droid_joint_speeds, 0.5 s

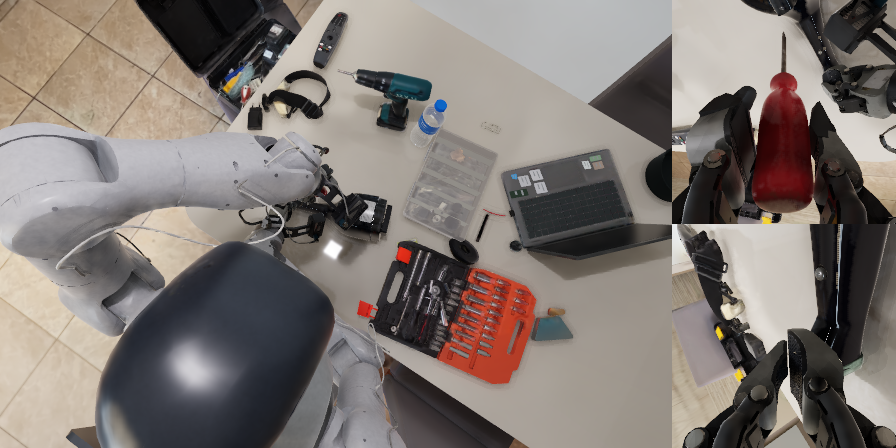R joints -61 -97 10 -87 50 19 -73, 344 190 48, 80 25 -54, -52 -15 -84, 0. L joints 102 87 -116 -117 -13 -30 -16, 360 95 244, 19 -8 -98, -97 16 -20, 33. Camera 199 -61 1086, 14 10 -99, 56 -83 0

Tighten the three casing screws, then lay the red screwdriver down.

[0.00, 0.00, 0.00, 0.00, 0.00, 0.00, 0.00, 1.00, -0.01, 0.02, 0.02, 0.00, -1.76, 0.82, -0.53, 1.00]
